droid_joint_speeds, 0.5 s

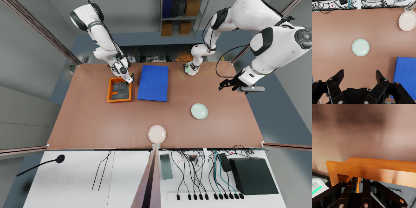R joints 26 -3 15 -171 4 149 -58, 164 -385 29, -26 -20 -94, 96 6 -27, 18. L joints 2 4 -7 -81 1 84 -1, 563 506 499, -2 -1 -100, -6 -100 1, 88. Camera 869 25 1051, -34 -2 -94, 0 100 -2

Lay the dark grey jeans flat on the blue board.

[0.01, 0.00, 0.00, 0.00, 0.00, 0.00, 0.00, 0.79, 0.00, 0.00, 0.00, 0.00, 0.00, 0.00, 0.00, 0.00]
